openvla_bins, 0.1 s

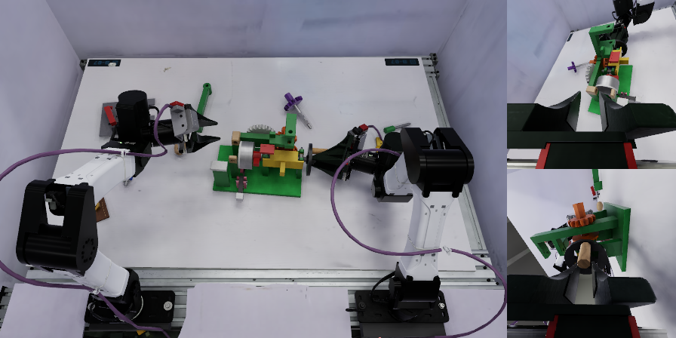R 164 -25 1004, -93 -26 25, 1 67 74, 22. L -92 -92 924, 95 -16 26, 20 96 -17, 35. Camera 955, -2 -48 -88

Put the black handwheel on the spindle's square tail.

127 128 128 128 128 128 0 128 128 128 128 128 128 106
